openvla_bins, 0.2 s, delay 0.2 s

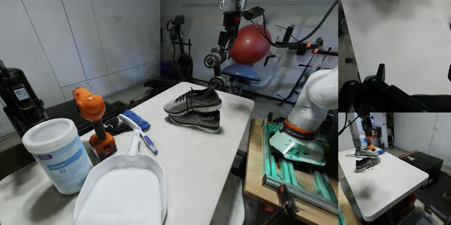R 289 -313 698, 7 75 66, -67 53 -52, 89. Camera 451, 3 -83 -55

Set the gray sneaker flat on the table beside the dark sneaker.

108 146 116 125 125 114 226
